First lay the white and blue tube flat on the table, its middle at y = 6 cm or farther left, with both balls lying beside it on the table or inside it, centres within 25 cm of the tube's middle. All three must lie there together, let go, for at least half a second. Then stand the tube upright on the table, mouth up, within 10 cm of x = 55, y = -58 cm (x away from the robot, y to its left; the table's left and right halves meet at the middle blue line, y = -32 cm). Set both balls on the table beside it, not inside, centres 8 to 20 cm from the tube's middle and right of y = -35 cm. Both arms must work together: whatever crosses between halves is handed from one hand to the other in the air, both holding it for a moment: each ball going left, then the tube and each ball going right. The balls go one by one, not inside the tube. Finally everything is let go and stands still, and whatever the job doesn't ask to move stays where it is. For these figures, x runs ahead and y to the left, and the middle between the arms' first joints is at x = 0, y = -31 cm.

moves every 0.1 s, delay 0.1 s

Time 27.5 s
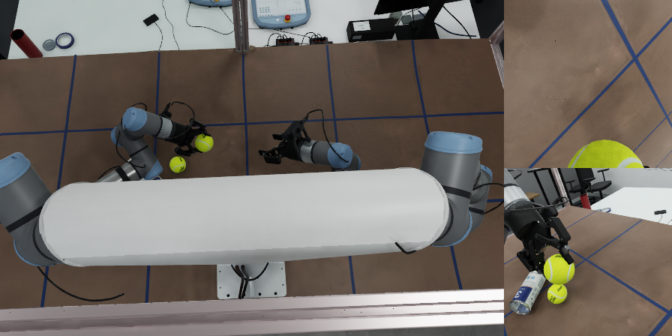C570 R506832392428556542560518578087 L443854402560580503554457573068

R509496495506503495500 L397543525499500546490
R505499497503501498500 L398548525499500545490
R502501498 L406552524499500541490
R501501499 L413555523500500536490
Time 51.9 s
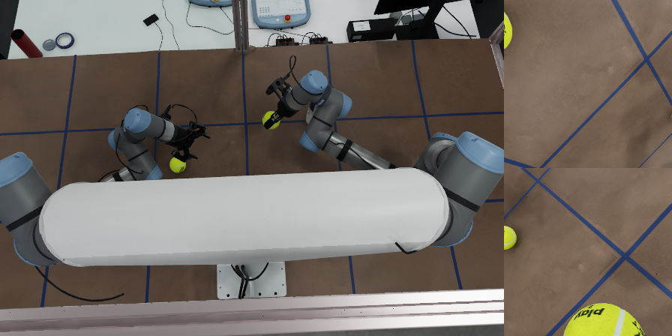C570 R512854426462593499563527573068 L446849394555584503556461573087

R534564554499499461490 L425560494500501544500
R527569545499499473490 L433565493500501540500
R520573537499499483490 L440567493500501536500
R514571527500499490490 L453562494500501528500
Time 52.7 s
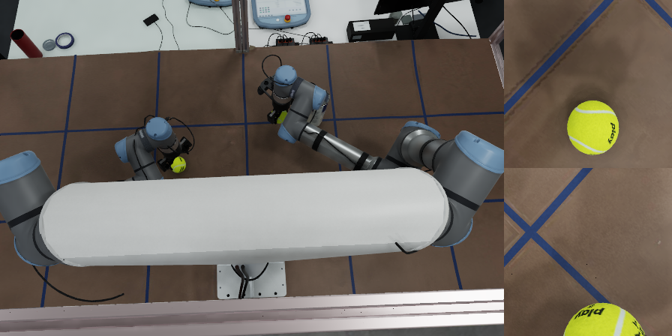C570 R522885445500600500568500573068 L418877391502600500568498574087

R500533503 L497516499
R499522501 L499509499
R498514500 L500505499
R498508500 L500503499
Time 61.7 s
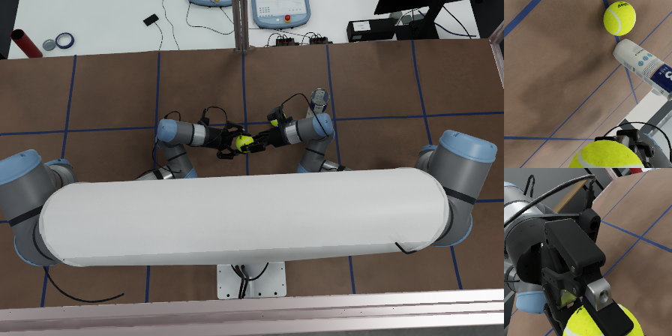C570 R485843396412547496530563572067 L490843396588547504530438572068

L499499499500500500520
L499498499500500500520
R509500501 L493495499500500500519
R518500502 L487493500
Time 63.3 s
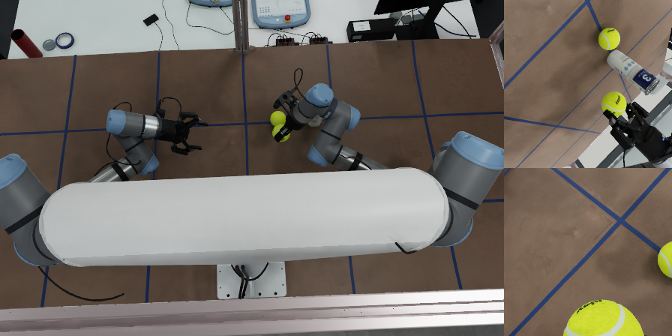C570 R524858413476597499566517573067 L451822395588547504530438572087

R539570519499499472490 L479489500
R531573516499499482490 L487493500
R521569511500499490490 L493496500
R514566508500500495490 L497498500
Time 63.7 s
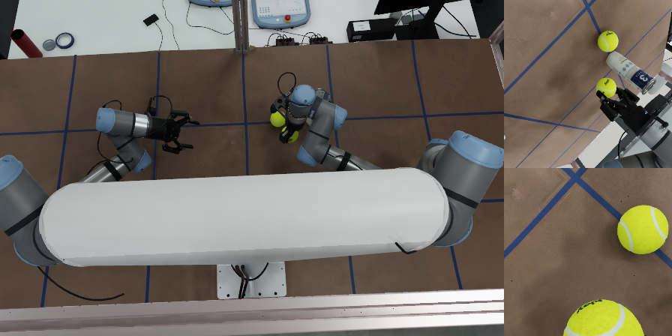C570 R534875418498600499568502573067 L446820394588547504530438572087

R508557505
R506551503
R504541501
R503533500
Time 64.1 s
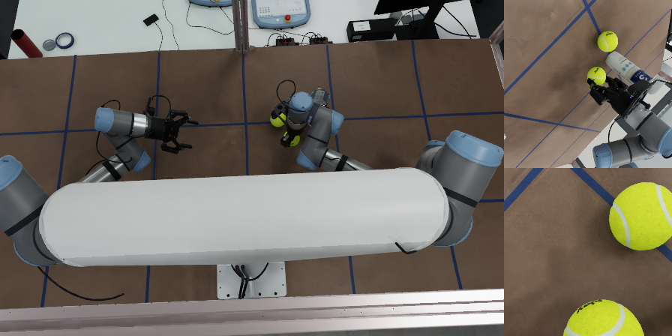C570 R535888420500600500568500573067 L446819394588547504530438572087

R502522500
R501514500
R501507500
R500504500
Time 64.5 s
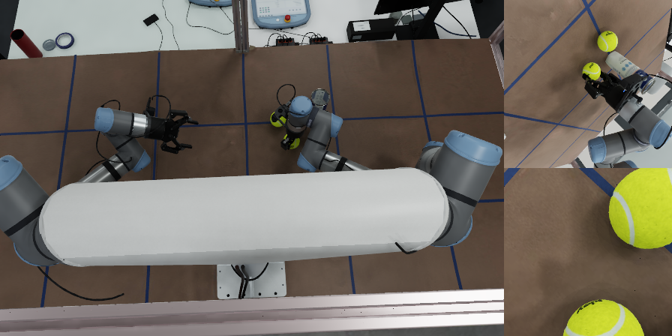C570 R536893420500600500568500573067 L446819394588547504530438572087

hold
hold
hold
hold
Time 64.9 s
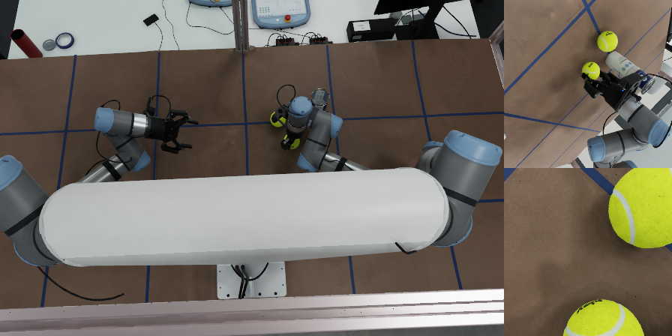C570 R536894420500600500568500573067 L446819394588547504530438572087

R500501500
R500502500
R500501500500500500520
R500501500500500500520
R500499500500500500520
R500499500500500500520
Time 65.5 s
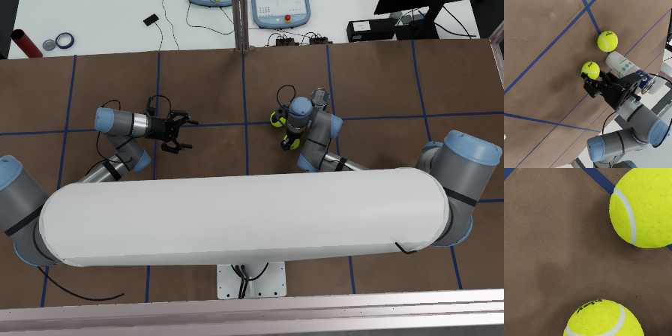C570 R536894420500600500568500573067 L446819394588547504530438572087

R500491500500500500519
R500483500
R500464500
R500447501
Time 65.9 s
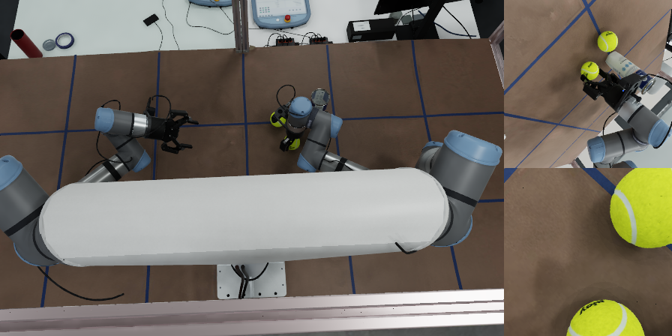C570 R536893419500600500568500573086 L446820394588547504530438572087

R501433501
R501424500
R501424500
R500427500
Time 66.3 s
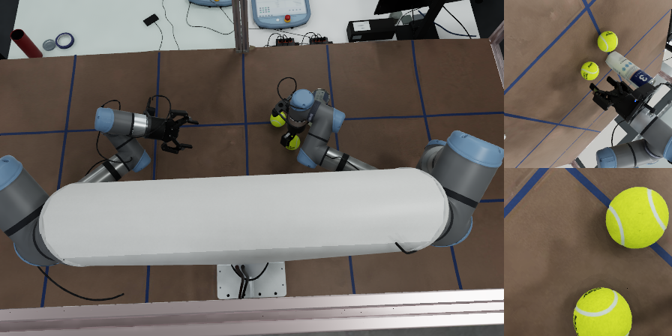C570 R536879420500600500568500573086 L446820394588547504530438572087

R500439500
R500449500
R500464501
R500477501
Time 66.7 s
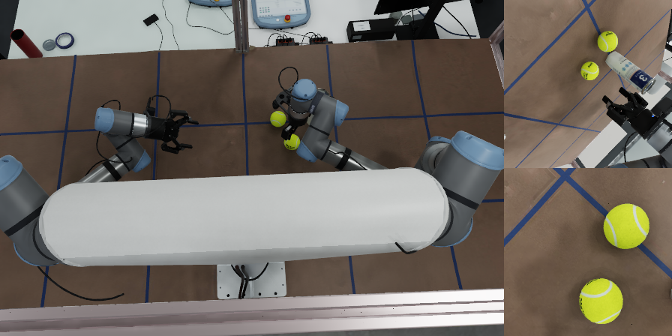C570 R536864419500600500568500573086 L446820394588547504530438572087

R500486501
R500492501
R500495500
R500496500
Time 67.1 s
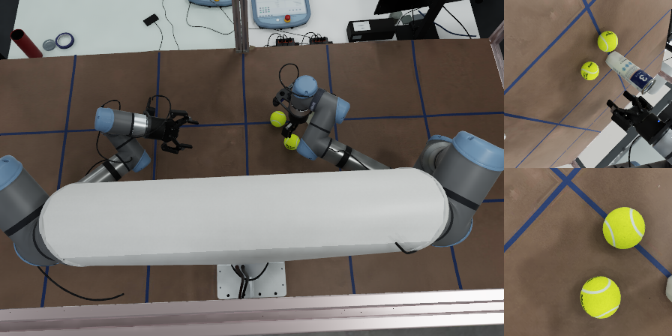C570 R536860420500600500568500573086 L446820394588547504530438572087

R499497500
hold
hold
hold
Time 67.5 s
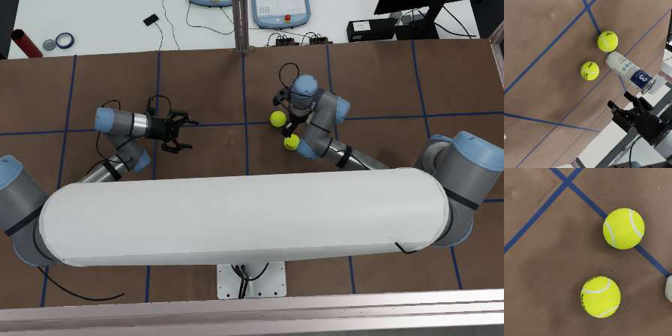C570 R536859420500600500568500573086 L446820394588547504530438572087

hold
hold
hold
hold
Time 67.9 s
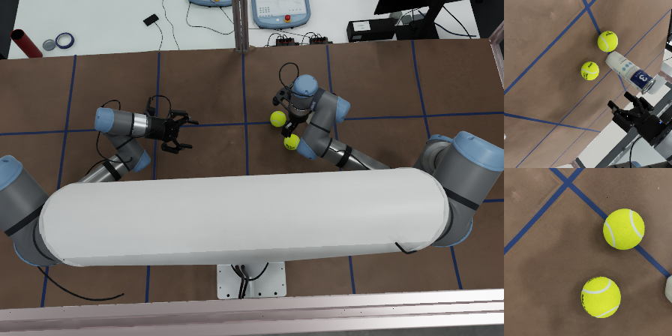C570 R536859420500600500568500573086 L446820394588547504530438572087

hold
hold
hold
hold
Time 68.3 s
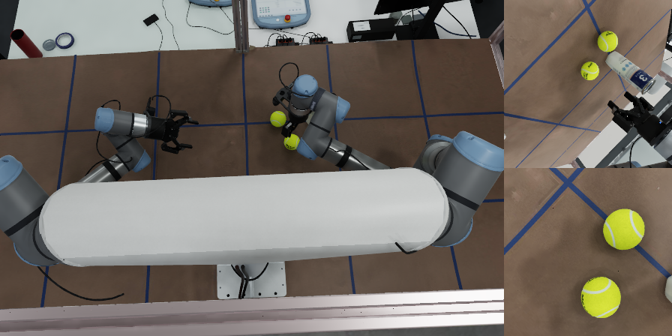C570 R536859420500600500568500573086 L446820394588547504530438572087

hold
hold
hold
hold
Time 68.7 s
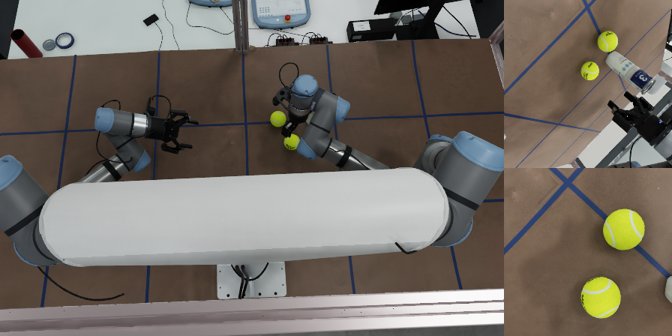C570 R536859420500600500568500573086 L446820394588547504530438572087

done
